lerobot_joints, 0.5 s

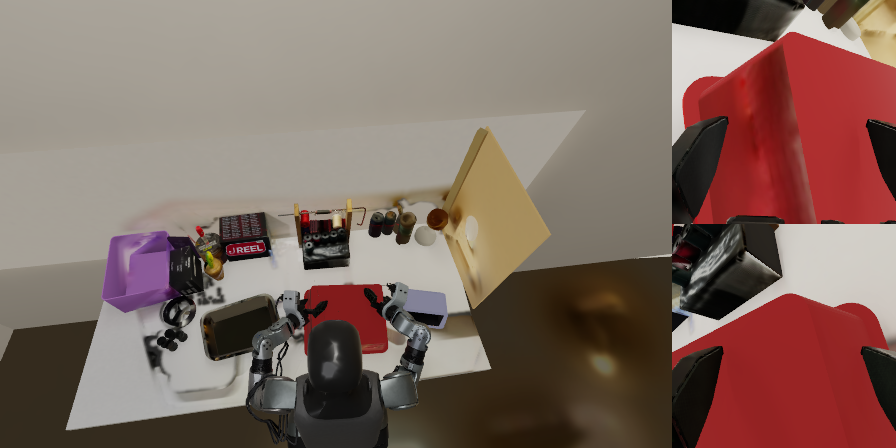R joints -28 -11 -31 -18 93 76 -44, 318 -137 111, 75 36 -56, -11 -76 -64, 82. L joints -19 24 8 -28 -81 62 21, 296 62 115, 69 -60 -41, -31 -75 58, 82. Camera -113 28 1227, 54 -3 -84, -3 -100 2
{"right_j1.pos": -27.5, "right_j2.pos": -11.2, "right_j3.pos": -31.1, "right_j4.pos": -18.4, "right_j5.pos": 93.4, "right_j6.pos": 76.3, "right_j7.pos": -43.8, "right_grip.pos": 100, "left_j1.pos": -19.4, "left_j2.pos": 24.5, "left_j3.pos": 8.2, "left_j4.pos": -28.3, "left_j5.pos": -81.1, "left_j6.pos": 62.4, "left_j7.pos": 20.6, "left_grip.pos": 100}

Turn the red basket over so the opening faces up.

{"right_j1.pos": -23.4, "right_j2.pos": -25.4, "right_j3.pos": -34.1, "right_j4.pos": -28.2, "right_j5.pos": 92.4, "right_j6.pos": 78.1, "right_j7.pos": -13.5, "right_grip.pos": 100, "left_j1.pos": -25.2, "left_j2.pos": 33.8, "left_j3.pos": 14.7, "left_j4.pos": -34.7, "left_j5.pos": -91.3, "left_j6.pos": 67.5, "left_j7.pos": 20.2, "left_grip.pos": 100}
